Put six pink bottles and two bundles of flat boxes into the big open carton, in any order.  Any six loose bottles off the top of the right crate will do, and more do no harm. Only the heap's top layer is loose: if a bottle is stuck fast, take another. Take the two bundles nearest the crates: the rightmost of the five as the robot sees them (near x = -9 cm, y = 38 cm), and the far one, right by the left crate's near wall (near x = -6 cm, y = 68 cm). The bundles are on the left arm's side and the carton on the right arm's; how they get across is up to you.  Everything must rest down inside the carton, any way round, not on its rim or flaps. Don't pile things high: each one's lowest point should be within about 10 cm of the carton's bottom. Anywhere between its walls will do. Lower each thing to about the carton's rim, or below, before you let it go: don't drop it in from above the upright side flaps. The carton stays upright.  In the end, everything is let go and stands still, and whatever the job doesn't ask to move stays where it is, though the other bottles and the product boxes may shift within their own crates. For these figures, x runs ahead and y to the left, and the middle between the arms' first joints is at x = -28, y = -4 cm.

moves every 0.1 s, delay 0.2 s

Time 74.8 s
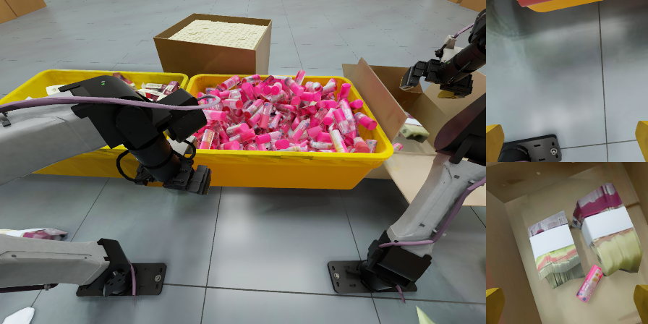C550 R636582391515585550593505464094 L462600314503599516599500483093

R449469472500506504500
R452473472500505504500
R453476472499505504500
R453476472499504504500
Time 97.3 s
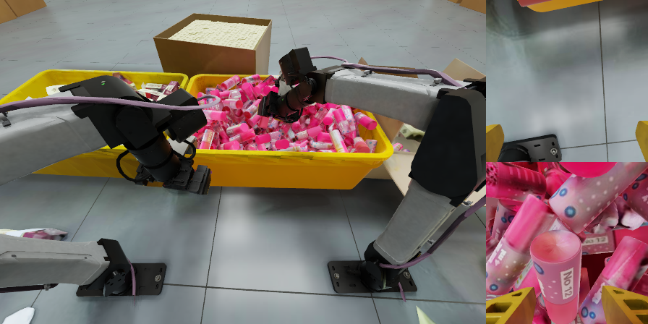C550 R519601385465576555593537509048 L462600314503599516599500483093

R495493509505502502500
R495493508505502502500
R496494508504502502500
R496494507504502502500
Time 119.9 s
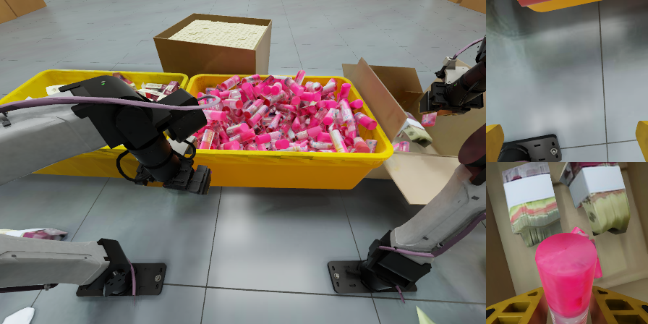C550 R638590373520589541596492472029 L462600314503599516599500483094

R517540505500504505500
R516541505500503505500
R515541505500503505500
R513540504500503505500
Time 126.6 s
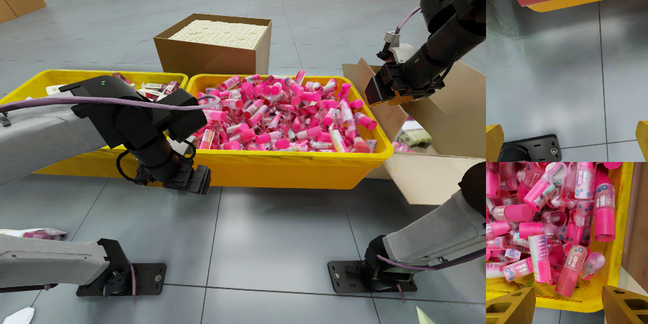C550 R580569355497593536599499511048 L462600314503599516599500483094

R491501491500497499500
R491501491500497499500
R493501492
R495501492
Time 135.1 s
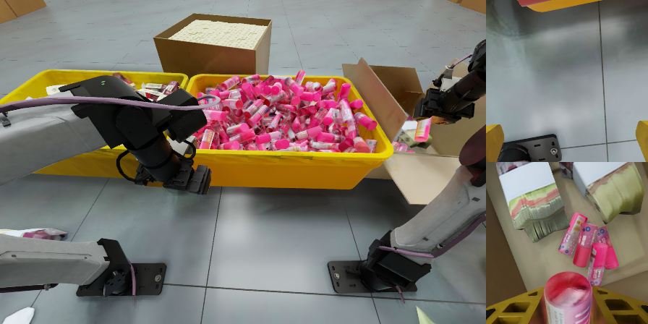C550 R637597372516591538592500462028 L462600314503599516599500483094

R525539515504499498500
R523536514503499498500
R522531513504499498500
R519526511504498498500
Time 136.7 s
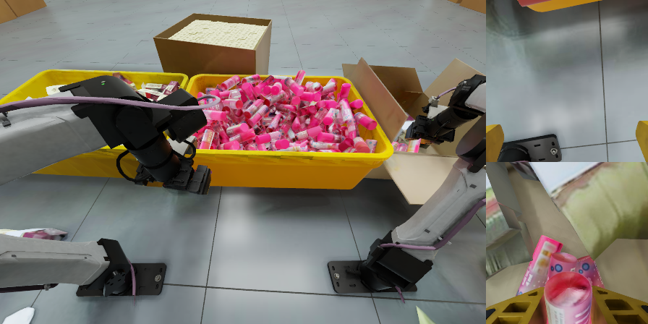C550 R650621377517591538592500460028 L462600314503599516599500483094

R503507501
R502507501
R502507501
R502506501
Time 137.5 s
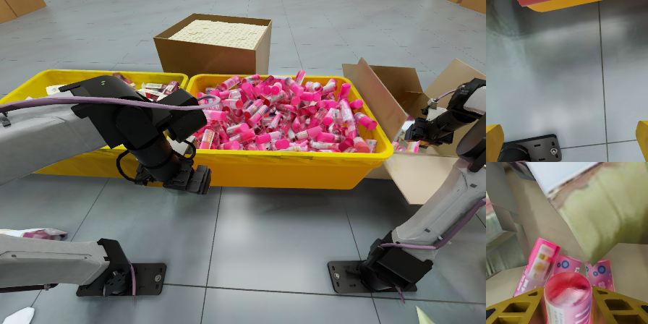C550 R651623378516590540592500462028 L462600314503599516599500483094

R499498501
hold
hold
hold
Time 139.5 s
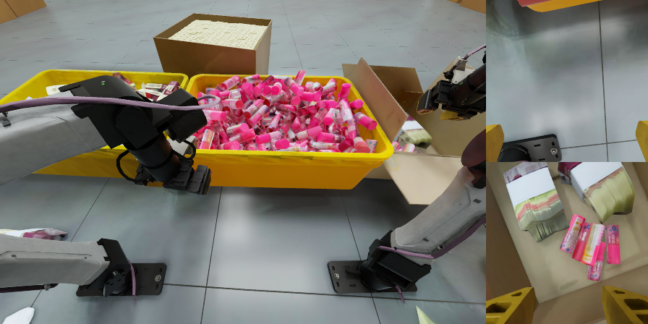C550 R634586369515590540592502460048 L462600314503599516599500483094

R455465473498498500500
R457470473498498500500
R458472474498498500500
R470478479
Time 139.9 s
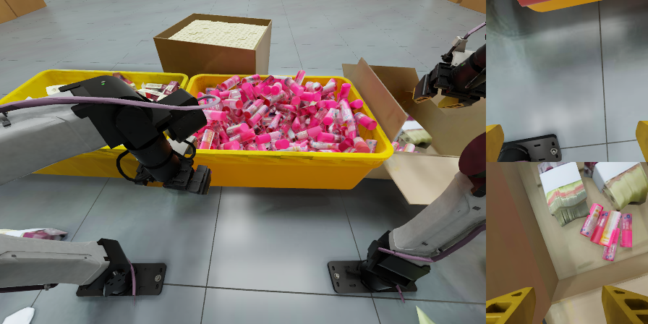C550 R618573364512591540594503465048 L462600314503599516599500483094

R470481480499498499500
R467484478499497499500
R461484478500495498500
R458486477500494498500
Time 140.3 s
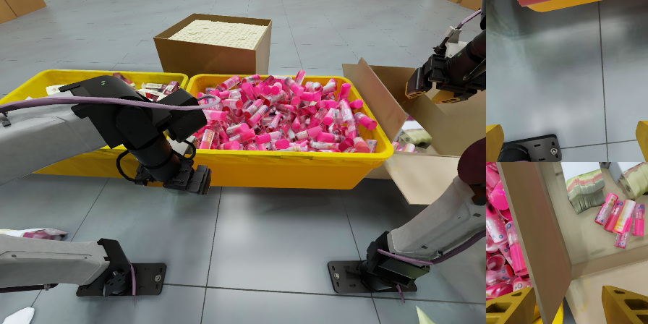C550 R609569361510591539595503469048 L462600314503599515599500483094

R462491477500494499500
R469497479499495499500
R476499482499497499500
R486499487
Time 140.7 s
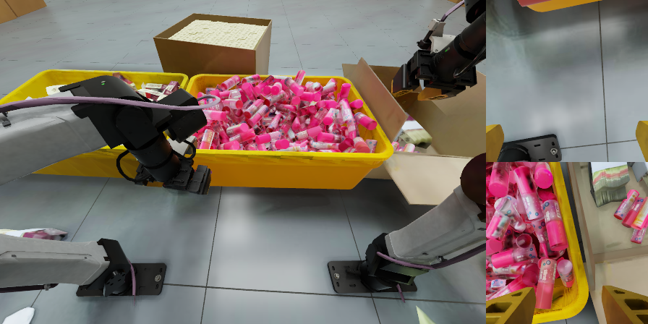C550 R594565356506591541598503480048 L462600314503599515599500483094

R489499489499499498500
R491499489500499498500
R489500488499498498500
R490499488
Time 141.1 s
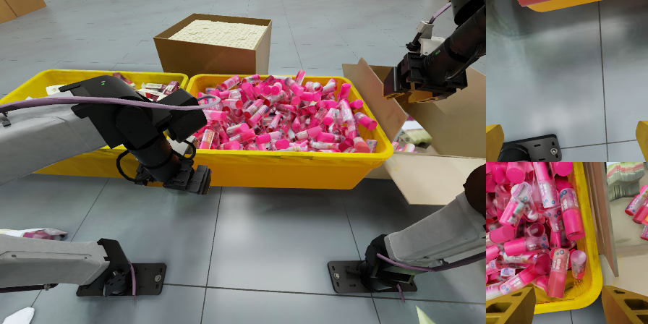C550 R589565354504591541599503483048 L462600314503599515599500483094

R492497490501499498500
R493499490
R493499490501499499500
R494498491
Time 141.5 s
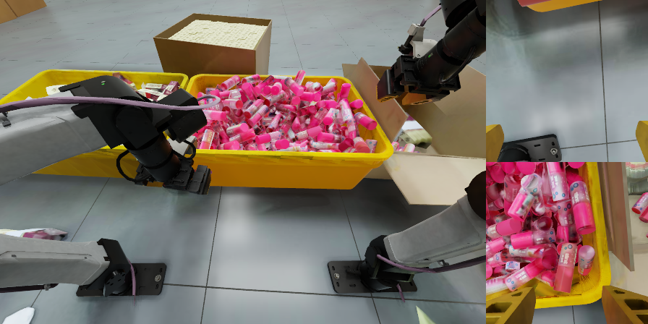C550 R585566353503592540599503487048 L462600314503599515599500483094

R497497493
R498496495
R500497496
R500497496
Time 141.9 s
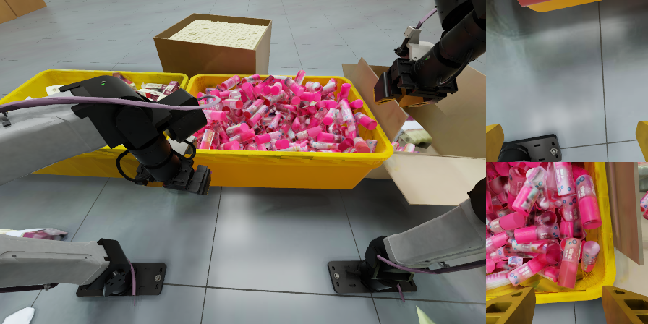C550 R583566351502592540599503489048 L462600314503599515599500483094

R500497496
R500497496
R501496497
R501497498
hold
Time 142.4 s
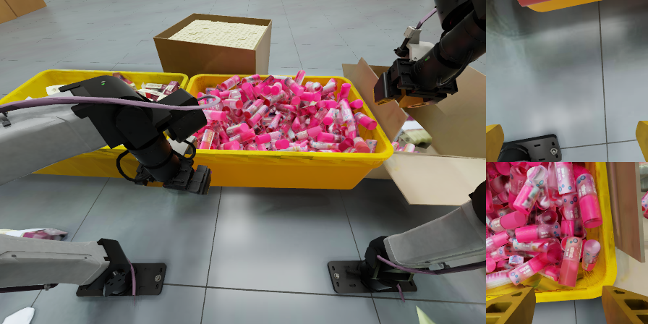C550 R583566350502591540599503488048 L462600314503599515599500483094

hold
hold
hold
R498514498494503498494
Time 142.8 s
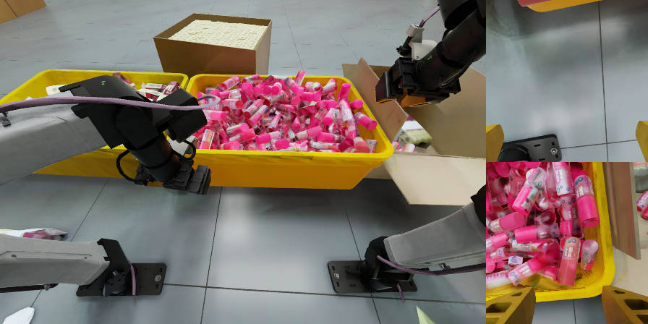C550 R583565350503591541599502487048 L462600314503599515599500483094

R495527495489506497494
R493537494485508495495
R495540494483510494500
R497541498483512491500
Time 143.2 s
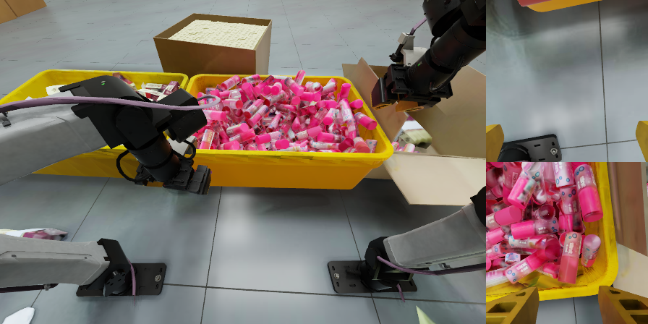C550 R582570349506593536599499486043 L462600314503599515599500483094

R498544501482512489500
R502545501485511490500
R506542500489509492500
R510535500493507494500
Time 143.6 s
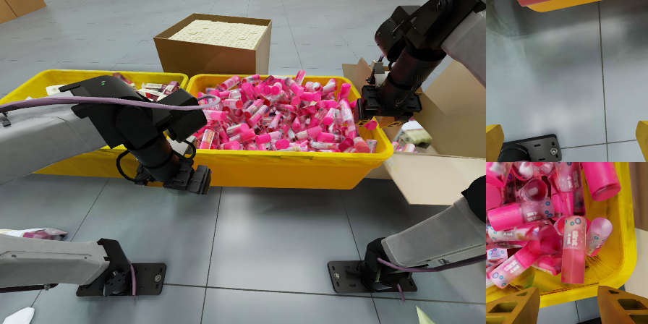C550 R578583349515597520597489479042 L462600314503599515599500483094

R508527502496505496500
R506516504498503497500
R506514503498502498500
R507514501
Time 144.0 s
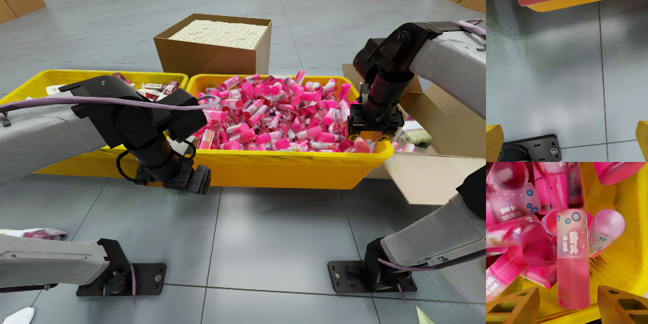C550 R580594348521597511595482475042 L462600314503599515599500483094

R507516499497501498500
R507514498497501499500
R507510499
R507510499
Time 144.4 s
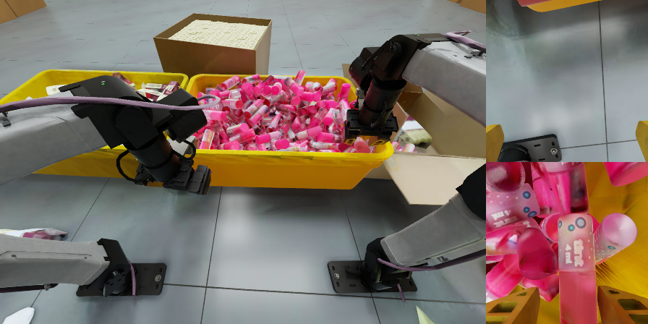C550 R580598349522597511595481474042 L462600314503599515599500483094

R506510498
R506508497
R505506497
R505506498497499499500
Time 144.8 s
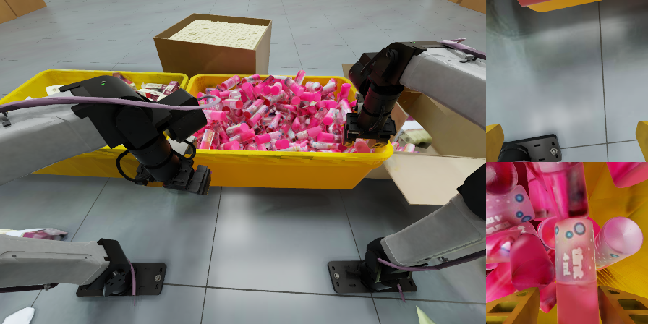C550 R581600349522597511595482473042 L462600314503599515599500483094

R504506498497499499500
R504506497496499499500
R504506497496499499500
R504506497496499499500
R504506497496499499500
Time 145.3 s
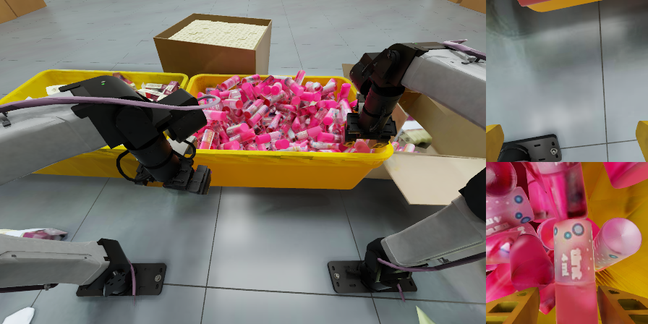C550 R581600349522597512595482473042 L462600314503599515599500483094

R503506497497500499500
R503506497497500499500
R502506497497500499500
R502505498497500499500
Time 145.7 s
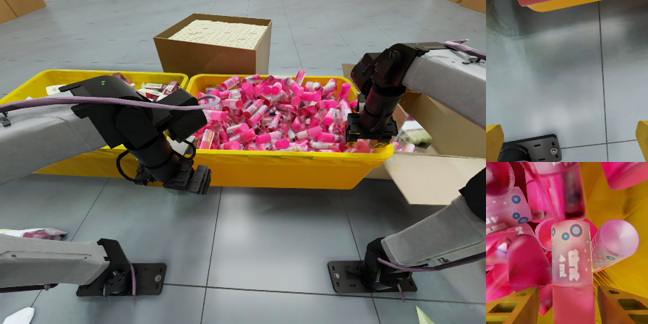C550 R582600349522597512595482474042 L462600314503599515599500483094

R502505498497501499500
R502505498
R502505498
R501505498
R501505498
R502505498
R502505498
R501505498
R501505498497501499494
R502505498497501499494
R502505498497501499489
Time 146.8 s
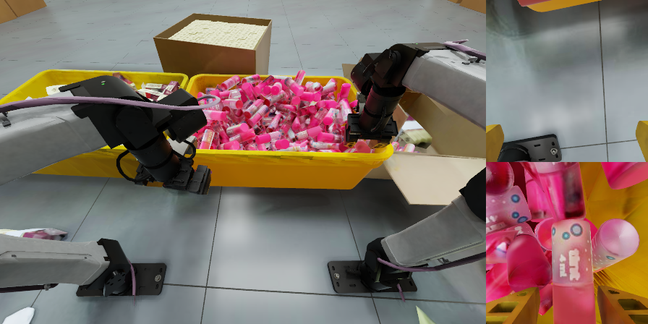C550 R582600349522597512595481474040 L462600314503599515599500483094

R501504499498501500489
R500503499499500500489
R498501500500500501489
R498501500500500501494
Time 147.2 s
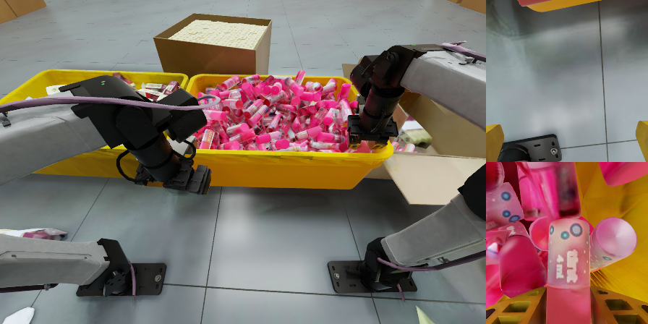C550 R583601348524597510594479474028 L462600314503599515599500483094

R498501500500500501494
R497491500500500501494
R496481499500500501504
R493459505503500502500
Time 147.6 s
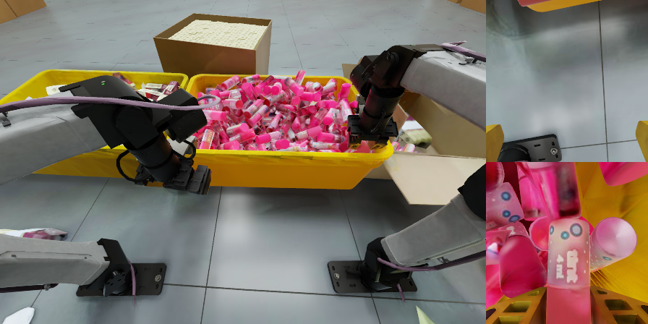C550 R583601348524597510594479474028 L462600314503599515599500483094

R492438511509500502500
R491424524518499503500
R490425529522499504500
R498435531521500504500
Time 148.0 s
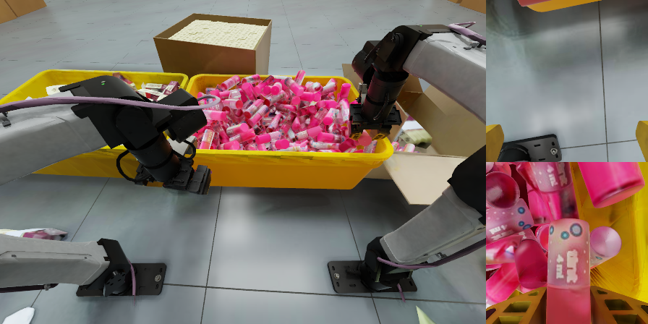C550 R581588354522596516595482473028 L462600314503599515599500483094

R504443533520502504500
R517456529516505503500
R528464524513508502500
R533471519511509502500
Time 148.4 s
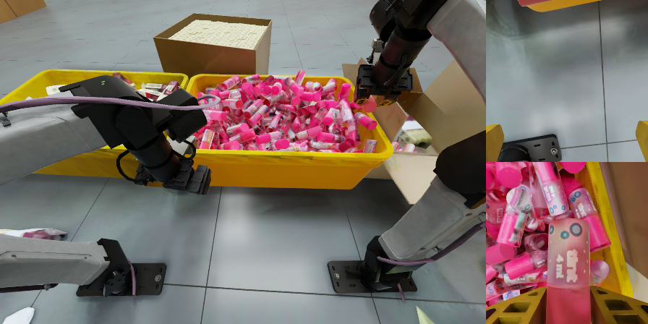C550 R581574365520593532595490469028 L462600314503599515599500483094

R536476516510508501500
R537480514509508500500
R536482512509508500500
R537485512508507500500
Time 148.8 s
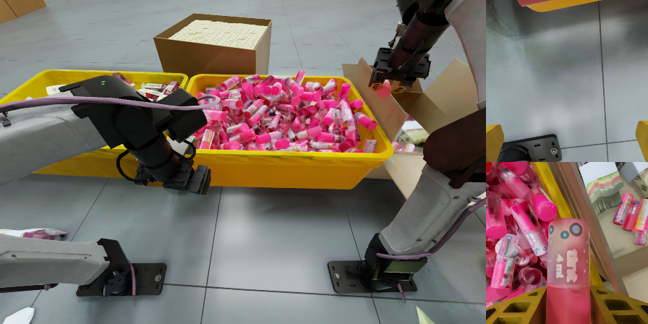C550 R593570372523591535590494457028 L462600314503599515599500483094

R537488512508507499500
R536489512508507499500
R535494514508506499500
R534497516508505499500
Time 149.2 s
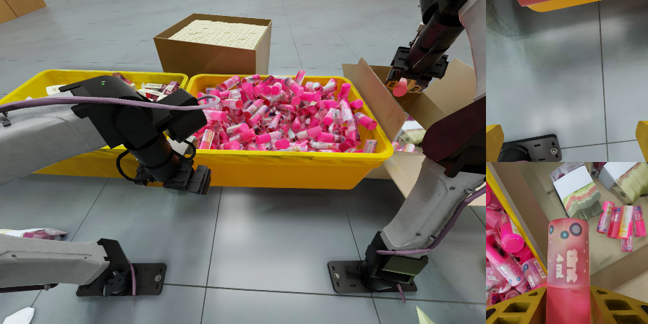C550 R607572375526591533584495447028 L462600314503599515599500483094

R532499517508505498500
R529506517508504498500
R527512518507503498500
R525514518507502498500
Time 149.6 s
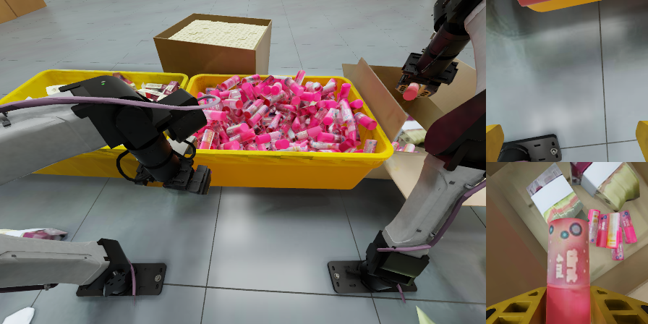C550 R619578379528591530579496438028 L462600314503599515599500483094

R524511520509501498500
R523514521509500497500
R521516521508500498500
R519518522508499497500
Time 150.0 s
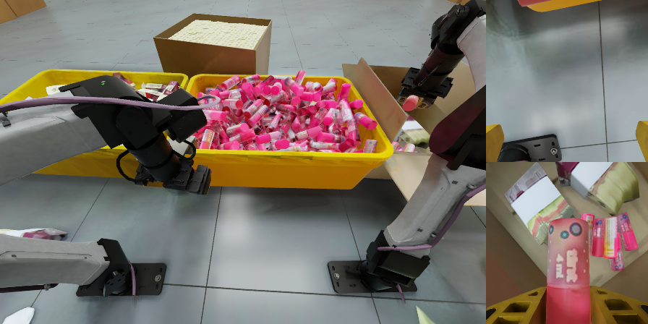C550 R626588380528592527576495435028 L462600314503599515599500483094

R518519523509499497500
R516519522509499497500
R516520523509499497500
R516520524509498497500
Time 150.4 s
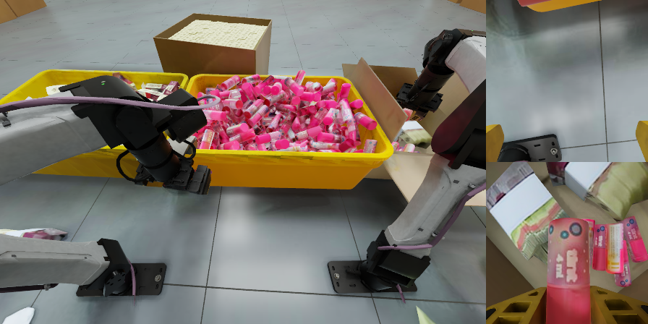C550 R631601383528593525575495434028 L462600314503599515599500483094

R515520524509498497500
R514520523509498497500
R512517522509498497500
R511512522508498497500
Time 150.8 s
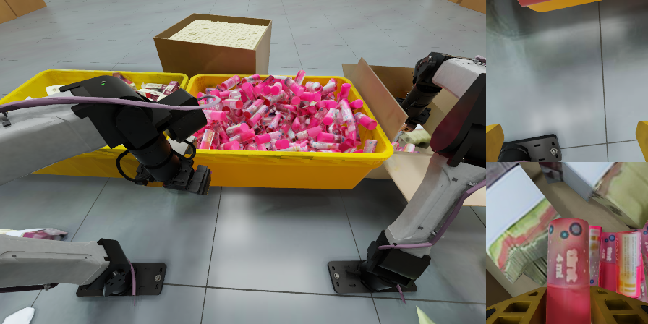C550 R634616386527593525575496434028 L462600314503599515599500483094

R510506521508498497500
R509498519508498497500
R506499514507498498500
R503502512505497499500
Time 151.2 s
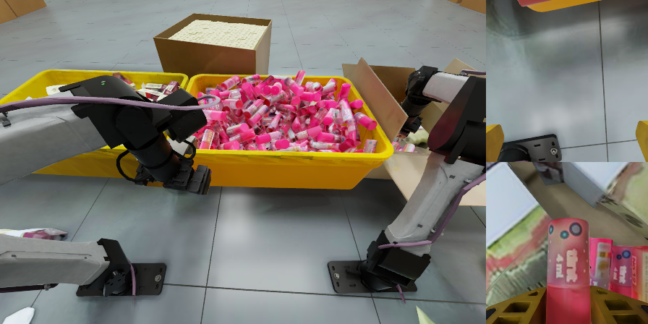C550 R637623389528592528574497433028 L462600314503599515599500483094

R502504511504497499500
R501506509502497499500
R500508507
R499510506
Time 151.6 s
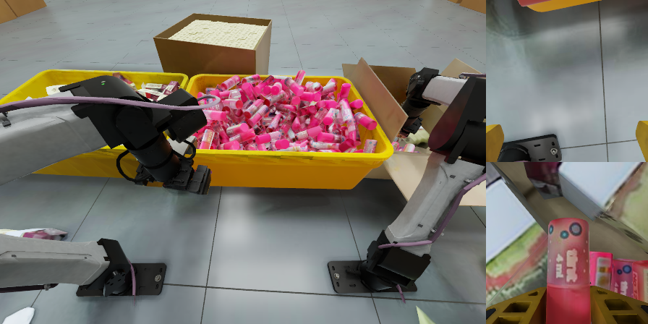C550 R639624390530590531574498433028 L462600314503599515599500483094

R497512505500497501500
R497514504499497502500
R495513503498497503500
R494512502498497503500
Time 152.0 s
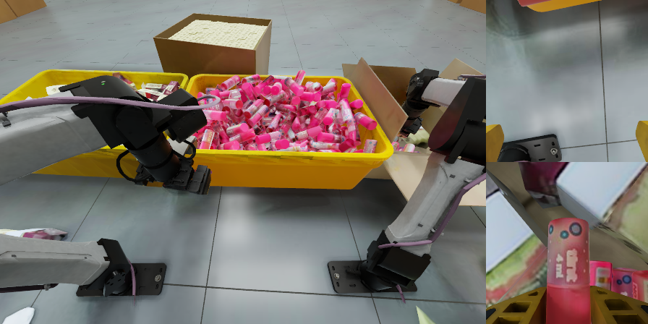C550 R641624392532589533574498432028 L462600314503599515599500483094

R492512501497496503500
R491512501497496503500
R491512501497496503500
R492512501497497503500
R492512501497497504500
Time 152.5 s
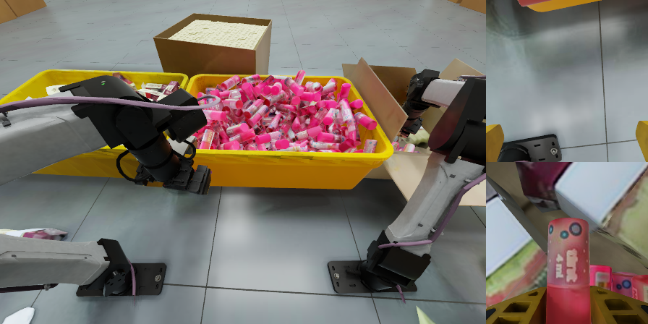C550 R642625392533589533574498432028 L462600314503599515599500483094

R491511501497497504500
R491511500497497504500
R490511499497497504500
R490511499497497504500
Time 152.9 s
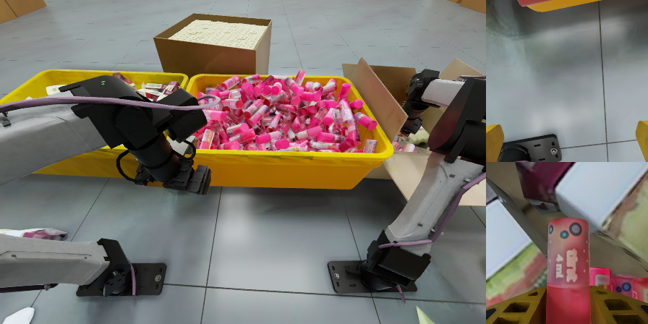C550 R642625392533588533574498433028 L462600314503599515599500483094

R490511499497497504500
R490511499497497504500
R490490490497494504540
R489469482496492505540
R495449470497487504528
R497430462498483503505
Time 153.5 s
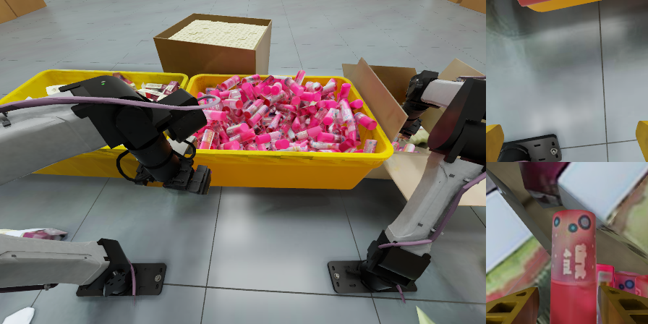C550 R641626391530590532575498434066 L462600314503599515599500483094

R502428474503486499500
R508415474508487496500
R505429486509491494500
R501427478508488495500
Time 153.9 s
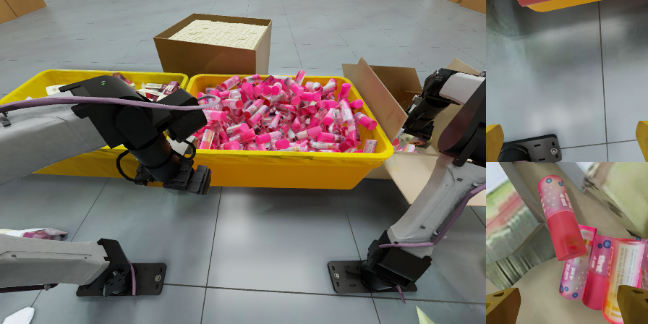C550 R640620380518595525583499444070 L462600314503599515599500483094

R500422472508485495500
R501429478509488495500
R502423472510486494500
R497422468510484494500
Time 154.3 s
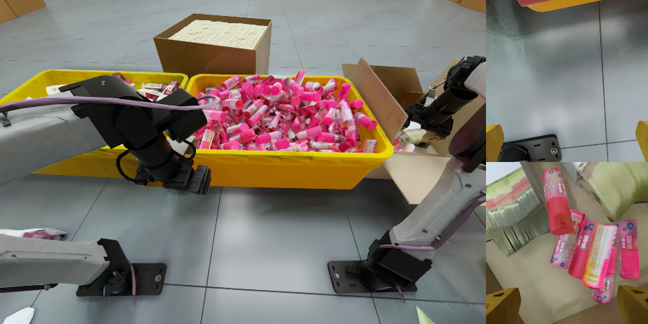C550 R640608372513595528589501455070 L462600314503599515599500483094

R495434475509487494500
R493430471510486494500
R493442480509490494500
R495451487509493494500
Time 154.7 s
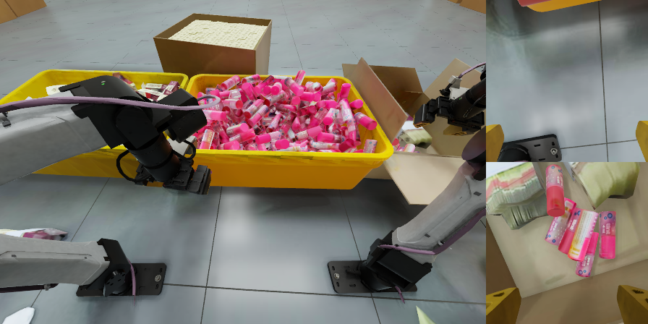C550 R641596364509594532594503465070 L462600314503599515599500483094

R496460493508496493500
R497464496508498493500
R498464498509498493500
R499464498509499493500
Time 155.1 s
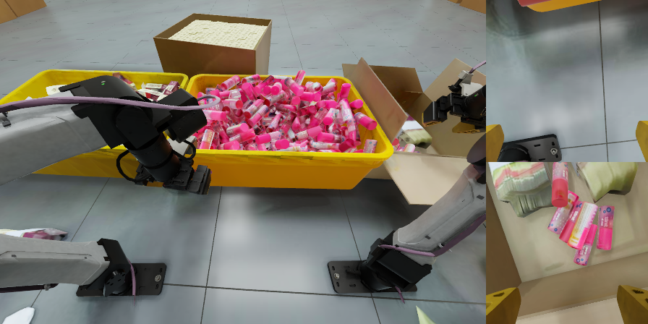C550 R640593362506594532595504470070 L462600314503599515599500483094

R499466498509499494500
R500473499507500495500
R500486500504500497500
hold
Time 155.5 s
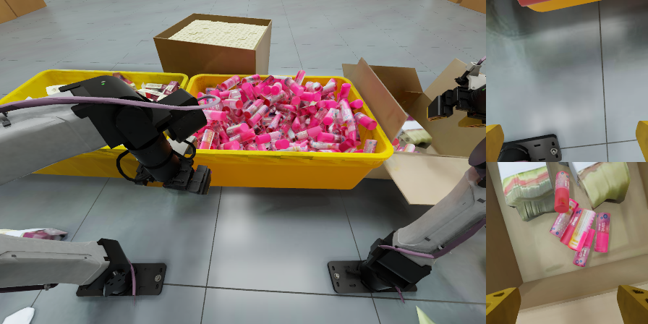C550 R639586361510592538596501471070 L462600314503599515599500483094

R502506501
R502506501
R502506501
R502506501
R502506501
R502506501
R501505501
